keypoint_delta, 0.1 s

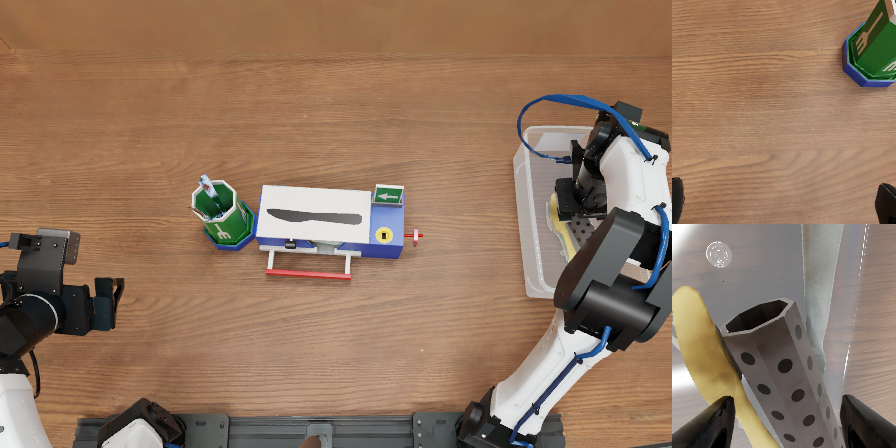R 440 806 316, 26 96 -10, 96 -27 -4, 52. L -357 650 156, 5 82 57, 100 0 -9, 93. Camera 861, -1 94 35, 100 1 0

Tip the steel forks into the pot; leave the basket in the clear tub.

R500496500495501503504499502 L500500500496500500505500500
